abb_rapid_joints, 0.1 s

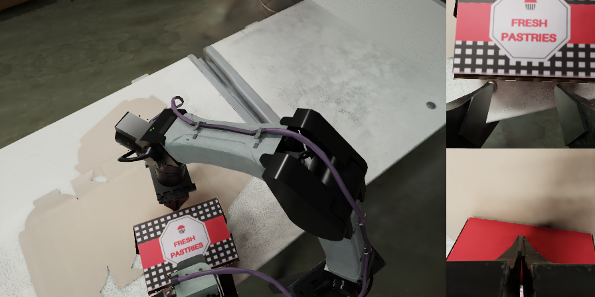R joints 28 118 87 -54 -8 42, 313 -8 51, 2 17 -99, -22 -96 -17, 0. L joints -81 66 31 -30 -52 -56, 145 34 89, 82 -15 -56, -20 -98 -3, 78. Camera 99 -1 685, 39 -25 -89, -54 -84 0
T_ROB_R: MoveAbsJ [28.5,117.7,87.1,-53.9,-7.8,41.6], vmax, fine, tool0;
T_ROB_R: g_MoveTo 0.0;
T_ROB_L: MoveAbsJ [-81.5,65.7,30.7,-29.6,-51.7,-56.4], vmax, fine, tool0;
T_ROB_L: g_MoveTo 77.7;

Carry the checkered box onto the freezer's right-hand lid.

T_ROB_R: MoveAbsJ [28.7,117.0,86.2,-53.3,-8.0,41.8], vmax, fine, tool0;
T_ROB_L: MoveAbsJ [-79.6,65.7,30.5,-25.0,-50.7,-52.8], vmax, fine, tool0;
T_ROB_L: g_MoveTo 77.8;
